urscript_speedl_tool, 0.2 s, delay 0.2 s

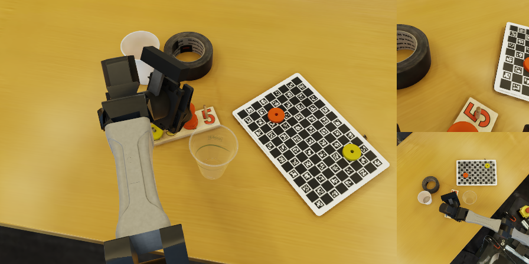R -41 689 450, 57 56 60, 76 -8 -64, 33. Camera 755, -1 86 51, 100 1 0

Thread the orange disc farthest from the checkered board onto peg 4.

speedl(in_tool([-0.008, 0.001, 0.007, -0.01, -0.02, -0.02]), a=5)
rq_move(255)
